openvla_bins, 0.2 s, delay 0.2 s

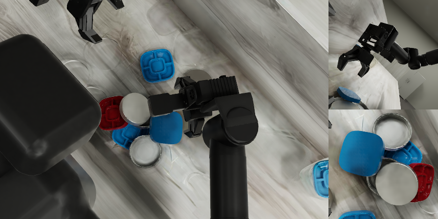R 45 2 1141, -28 19 94, -20 -97 13, 106. L -120 -187 1051, 68 73 -12, -52 59 62, 107. Camera 1201, 0 -17 -99

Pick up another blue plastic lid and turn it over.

123 136 128 125 125 140 254 128 128 128 128 128 128 255
